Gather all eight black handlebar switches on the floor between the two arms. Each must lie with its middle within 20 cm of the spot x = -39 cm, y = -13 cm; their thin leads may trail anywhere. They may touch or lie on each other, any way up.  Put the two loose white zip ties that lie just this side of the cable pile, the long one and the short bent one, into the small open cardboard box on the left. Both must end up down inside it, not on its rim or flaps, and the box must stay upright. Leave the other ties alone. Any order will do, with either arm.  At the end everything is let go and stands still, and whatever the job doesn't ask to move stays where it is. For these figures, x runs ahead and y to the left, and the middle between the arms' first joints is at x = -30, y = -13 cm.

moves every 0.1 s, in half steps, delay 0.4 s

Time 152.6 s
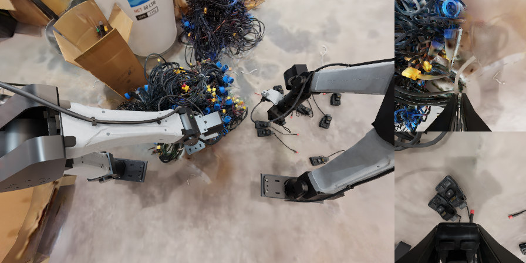C576 R583656301501600494575503566041 L490640272500600501543501410007

R437474462511496502490 L482400546515500486494
R439476461512496503490 L481400544516502488494
R437478459512496503490 L478404544514502489494
R436478458512496503490 L476404545514502489494
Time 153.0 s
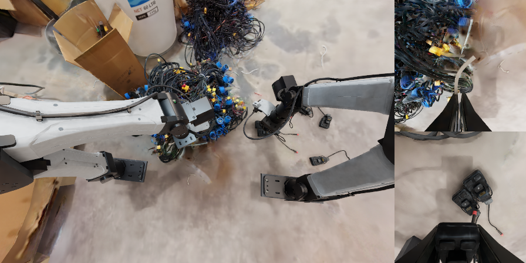C576 R574655290502600494571503570041 L483629277498600502544503410007

R433480457512498503490 L475404544514500489494
R433480457511498504490 L474402542517502490494
R435482456511500504490 L472402543517502490494
R434482455512500506490 L471402544517502490494
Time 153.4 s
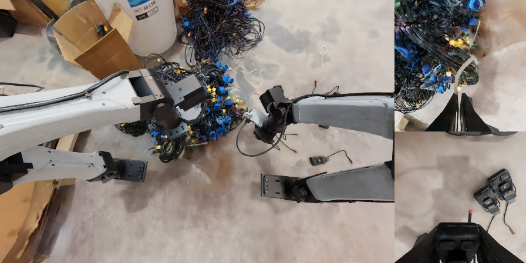C576 R565654280503600494567502574041 L478617282499600504546504411007

R433482453510500507490 L469404543519500488494
R431482451510502507490 L467408542520500487494
R431484451508502507490 L461408541520502487494
R432484449508502507490 L452416546522502489494
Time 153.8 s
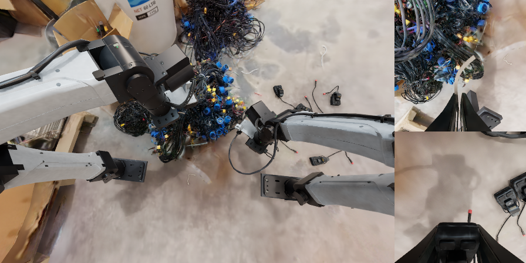C576 R556653268505600496562500579041 L473603289501600507548506412007

R431484447507502510490 L447424549522502489494
R431484444507502510490 L441440551518500491494
R431484441506502508490 L438450554516500495494
R430484443504502509490 L435462553515502496494
